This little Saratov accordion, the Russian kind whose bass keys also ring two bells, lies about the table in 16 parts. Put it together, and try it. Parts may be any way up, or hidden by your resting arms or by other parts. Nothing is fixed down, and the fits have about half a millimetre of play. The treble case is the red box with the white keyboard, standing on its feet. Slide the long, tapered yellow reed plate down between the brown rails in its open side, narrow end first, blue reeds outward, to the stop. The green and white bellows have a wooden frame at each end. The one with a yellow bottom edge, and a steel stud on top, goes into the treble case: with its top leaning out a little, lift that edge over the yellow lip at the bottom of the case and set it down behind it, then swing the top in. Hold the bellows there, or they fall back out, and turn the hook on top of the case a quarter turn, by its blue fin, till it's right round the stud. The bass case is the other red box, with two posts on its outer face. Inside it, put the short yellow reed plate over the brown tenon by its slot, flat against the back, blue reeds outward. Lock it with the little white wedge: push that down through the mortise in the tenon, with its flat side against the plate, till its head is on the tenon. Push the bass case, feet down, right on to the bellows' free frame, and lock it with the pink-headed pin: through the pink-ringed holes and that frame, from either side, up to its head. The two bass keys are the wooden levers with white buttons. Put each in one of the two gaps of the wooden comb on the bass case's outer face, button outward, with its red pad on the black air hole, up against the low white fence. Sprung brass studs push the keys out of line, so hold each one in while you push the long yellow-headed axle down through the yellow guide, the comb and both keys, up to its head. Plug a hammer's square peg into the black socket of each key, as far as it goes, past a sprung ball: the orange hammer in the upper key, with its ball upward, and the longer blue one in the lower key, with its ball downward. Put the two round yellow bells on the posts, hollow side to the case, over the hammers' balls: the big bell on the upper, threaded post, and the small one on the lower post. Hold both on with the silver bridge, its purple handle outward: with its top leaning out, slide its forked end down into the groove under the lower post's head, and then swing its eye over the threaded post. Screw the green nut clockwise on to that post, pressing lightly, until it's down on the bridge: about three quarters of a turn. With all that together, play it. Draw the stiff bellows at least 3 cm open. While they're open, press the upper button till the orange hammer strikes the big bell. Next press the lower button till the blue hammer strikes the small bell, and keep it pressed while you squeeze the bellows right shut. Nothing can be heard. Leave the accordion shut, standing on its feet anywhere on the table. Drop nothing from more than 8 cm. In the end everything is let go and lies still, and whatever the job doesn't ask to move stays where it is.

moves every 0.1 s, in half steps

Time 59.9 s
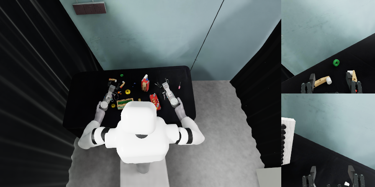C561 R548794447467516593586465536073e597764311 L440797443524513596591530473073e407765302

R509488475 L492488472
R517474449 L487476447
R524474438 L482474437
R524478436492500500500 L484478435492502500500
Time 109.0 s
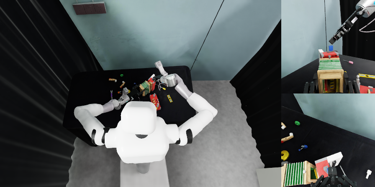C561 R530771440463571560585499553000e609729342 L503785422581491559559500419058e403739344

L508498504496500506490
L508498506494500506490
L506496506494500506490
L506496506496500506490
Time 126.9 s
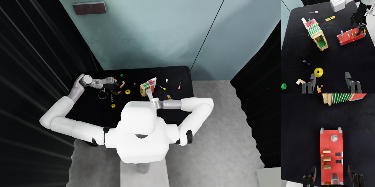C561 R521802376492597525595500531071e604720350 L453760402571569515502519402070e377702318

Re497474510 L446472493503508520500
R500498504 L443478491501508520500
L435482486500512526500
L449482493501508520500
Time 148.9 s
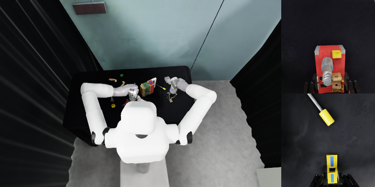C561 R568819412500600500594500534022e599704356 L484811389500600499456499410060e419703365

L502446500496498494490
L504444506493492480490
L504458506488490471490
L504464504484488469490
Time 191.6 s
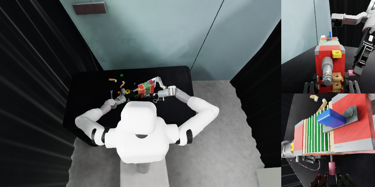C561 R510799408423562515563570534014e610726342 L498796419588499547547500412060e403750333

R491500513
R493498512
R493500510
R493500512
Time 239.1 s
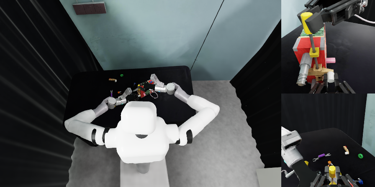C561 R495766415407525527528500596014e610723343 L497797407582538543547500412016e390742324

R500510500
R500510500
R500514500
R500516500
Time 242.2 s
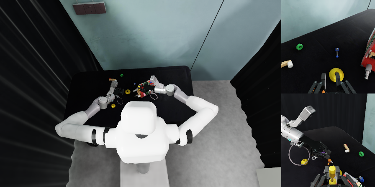C561 R495770414407525527528500596014e609725343 L457796424545549575587497450024e383734315

L468510532498486502500
L457514545498480502500
L447516553500476502500
L470510532500486502500e510518505
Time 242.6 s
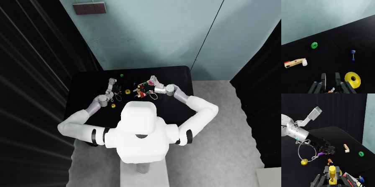C561 R495770414407525527528500596014e609725343 L450798432535550579592497461024e384736318

L472512532500486500500
L462520542498478500500
L455524549498474502500
L465524548500476500500
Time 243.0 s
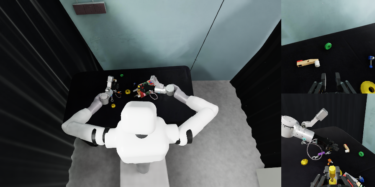C561 R495770414407525527528500596014e609725343 L442801441521551584597498477024e388741321

L469524544502476500500
L476522535500478500500
L485516523500486500500
L493516516500492500500
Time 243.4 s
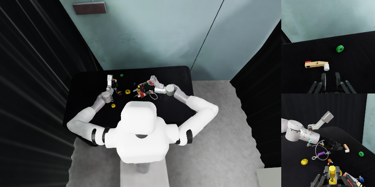C561 R495770414407525527528500596014e609725343 L438805448510550586599498489024e393746325

L495518514500492500500
L497518514502492500500
L497514512
L496516508500496500500
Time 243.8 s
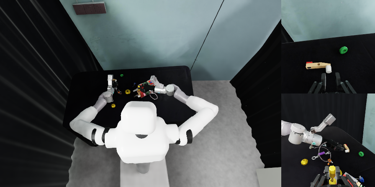C561 R495770414407525527528500596014e609725343 L437808451506549587600498494024e396748327

L498516506498496500500
L498514506500496500500
L496514508500496500500
L498512504
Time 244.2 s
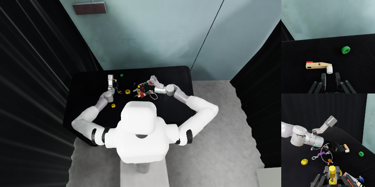C561 R495770414407525527528500596014e609725343 L437810452504549587600497497024e398749329

L500506500
hold
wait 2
L497514510
L497524518
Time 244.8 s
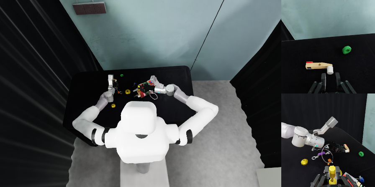C561 R495770414407525527528500596014e609725343 L436812454504550587600497497024e400750330

L499522516
L501514516
L501510516
L503510514
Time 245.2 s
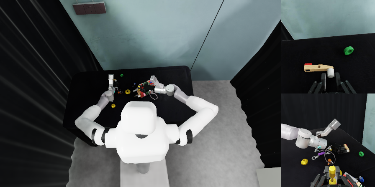C561 R495770414407525527528500596014e609725343 L437815457504550587600497497024e403751332

L501510512
L501508512
L501506514
L503506510
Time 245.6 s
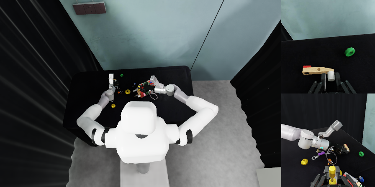C561 R495770414407525527528500596014e609725343 L437816460504550587600497497024e405752334

L502504504500500502494
L500502500500500502494
hold
hold
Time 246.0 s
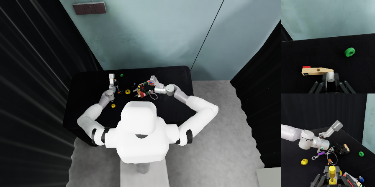C561 R495770414407525527528500596014e609725343 L437817460503550587600498497019e406752335

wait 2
L500502500
hold
L500502500500500500482
L502502500500500498482
L502502500500500498486
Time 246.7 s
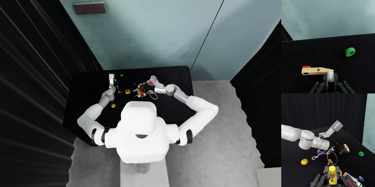C561 R495770414407525527528500596014e609725343 L437817460503549587600498497015e405751334

L500500500500500500486
L500502500500500500486
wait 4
L503464484498508500490
L504428468496516502490
L507424457498520504490
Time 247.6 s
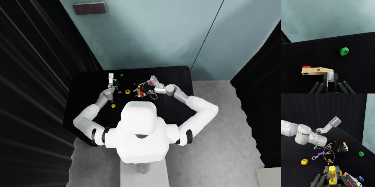C561 R495770414407525527528500596014e609725343 L438810455510552585599499490015e399748331

L515444449498522502490
L523460441498524502490
L510478461498514502490
L518486461498514502490
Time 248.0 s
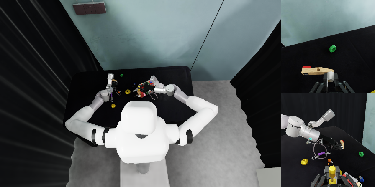C561 R495770414407525527528500596014e609725343 L442802446521553582597499476015e391742325

L529486448498520502490
L534484438498524502490
L520490459498516500490
L522492459498514500490
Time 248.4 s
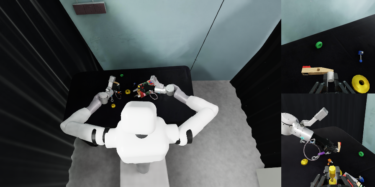C561 R495770414407525527528500596014e609725343 L448800436532554578593499463015e386738320

L533494448498518502490
L542494437498522502490
L526496458500514500490
L526498460500514500490
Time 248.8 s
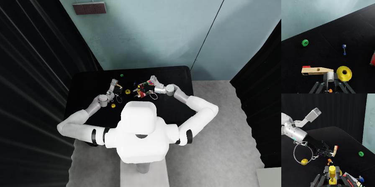C561 R495770414407525527528500596014e609725343 L455799426541555573588499452015e383735317

L537500450500520500490
L547500441500522500490
L528500462500514500490
L532500464500514498490
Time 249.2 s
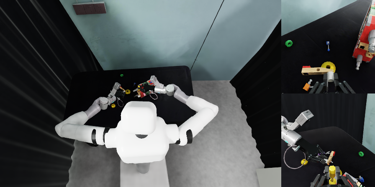C561 R495770414407525527528500596014e609725343 L463799417550555567581499441015e382733315

L541502455500520500490
L551504445500524498490
L530502464500514498490e499506488
L532504468502516500490e502510492
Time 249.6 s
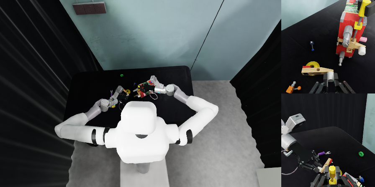C561 R495770414407525527528500596014e609725343 L471800409559554560572498430015e382734314

L548504461504524498490
L556502459502524496490
L550504471502524498490
L547502481504526498490
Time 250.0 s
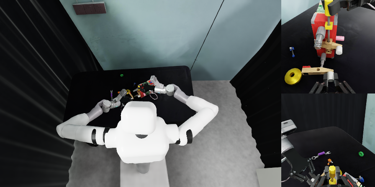C561 R495770414407525527528500596014e609725343 L481801401570552549558498418015e383736315

L538500492506522498490
L522500497504512498490
L518500505502506498490
L519498509
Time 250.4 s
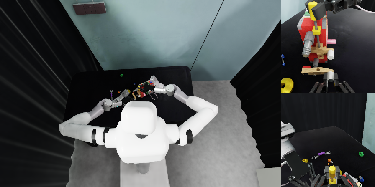C561 R495770414407525527528500596014e609725343 L486801400575550543551499414015e385738317

L521496511502504500490
L517498509
L513498509
L512498507502502500490
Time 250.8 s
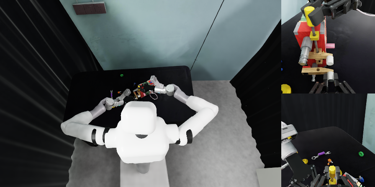C561 R495770414407525527528500596014e609725343 L489801402576550542549499413015e387739320

L513498509
L512498507500504500490
L506498504
hold
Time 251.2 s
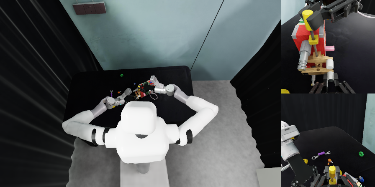C561 R495770414407525527528500596014e609725343 L491801403577550541547499412015e388740321

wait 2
L502500502
L504500500500500498490
L506500502
L508500502
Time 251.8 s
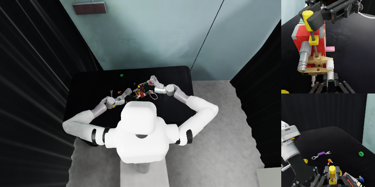C561 R495770414407525527528500596014e609725343 L492801403577549541547499412015e388740322

L510500501
L508500504
L508500506
L508500508
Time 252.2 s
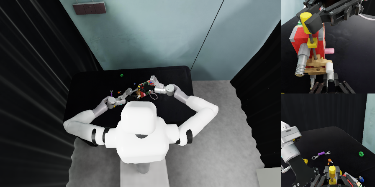C561 R495770414407525527528500596014e609725343 L493801404577549541547499412015e389741323

L510500507
L512500507
L508500504
L506500504
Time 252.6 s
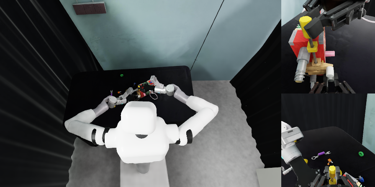C561 R495770414407525527528500596014e609725343 L495801405577549541547499412015e390742324

L506500504
L504500506
L500500506
hold
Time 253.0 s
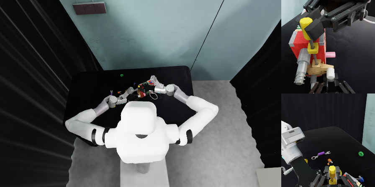C561 R495770414407525527528500596014e609725343 L496801406577549541547499412015e391743325

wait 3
R500504500
R500506500
R500508500498502500490
R498510500
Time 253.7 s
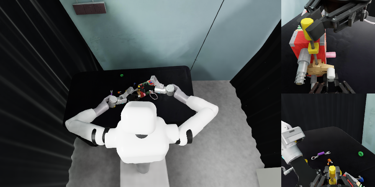C561 R495771415407525527528500596014e609725343 L496801406577549541547499412015e391743325

R498514500
R498516498
R500520498
R500520498
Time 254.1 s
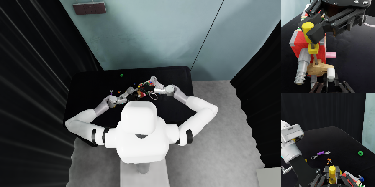C561 R495772415407525528528500596014e609726343 L496801406577549541547499412015e391743325

R500518498
R500518498
R500518498
R500518498
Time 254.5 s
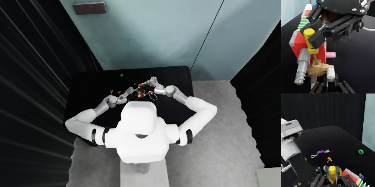C561 R495774415407525528529501596014e608727344 L496801406577549541547499412015e391743325

R500516498
R500512498
R500508498
R500506498
R500506498
R500506498
R500506498
R500504498
R500504498
R500504498500500500514 L500500500500500500514
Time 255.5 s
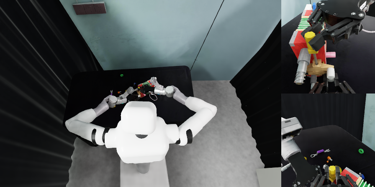C561 R495776415407525528529501596014e608727344 L496801406577549541547499412016e391743325

R500504498500500500509 L500502500500500500510
R500504498500500500506 L500500500500500500507
R498494504
R498494504
R498494502
R520488497 L477488487
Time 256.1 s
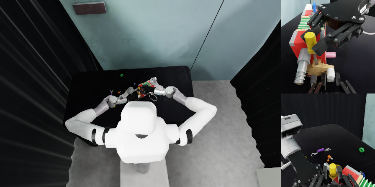C561 R495777414407525527528501596022e608727343 L495800406577549541547499412025e390742324

R541484490 L452476475
R555482489 L436470472500496502500
R534488494 L432472476498492504505
R512492499 L431476482496488504505
